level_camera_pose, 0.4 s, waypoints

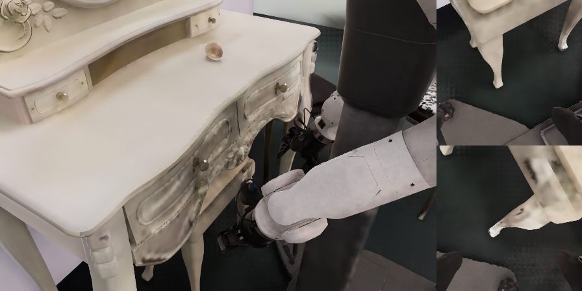R 209 721 856, -49 86 13, -42 -36 83, 74. L 51 647 526, -27 85 46, 89 3 46, 82. Camera 1174, 0 60 80, 100 0 0
R552680464451586513458464583074 L513662382473585546589503546082

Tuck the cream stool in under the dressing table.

R560668461449586507490486599082
